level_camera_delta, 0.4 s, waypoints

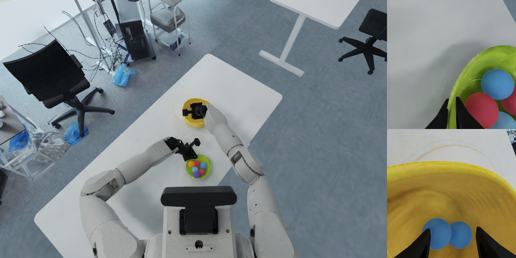R -11 1247 799, -42 78 47, -11 -55 83, 48. L 9 1281 492, 63 78 -5, 33 -32 -89, 7. Camera 1322, 0 88 47, 100 0 0

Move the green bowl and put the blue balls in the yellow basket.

R537376432500485490499 L500500500500500500493
